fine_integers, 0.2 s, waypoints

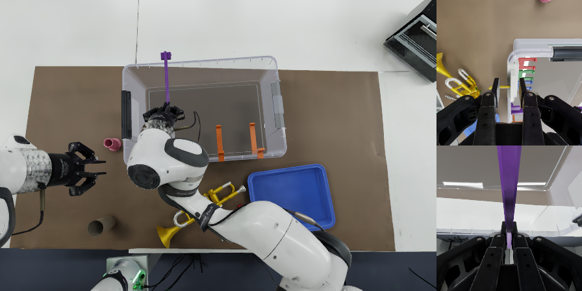R 684 174 213, 69 5 -72, -9 100 -2, 9. L 469 339 294, 5 -23 -97, 100 9 3, 29. Camera 460 4 891, 13 -1 -99, 1 -100 1
68379,17409,21308,-1203,23689,196,918,46937,33915,29359,19812,21687,-2066,2882

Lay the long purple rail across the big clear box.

67610,17137,21280,-1062,23605,345,15,46953,33901,29388,19815,21677,-2061,2819
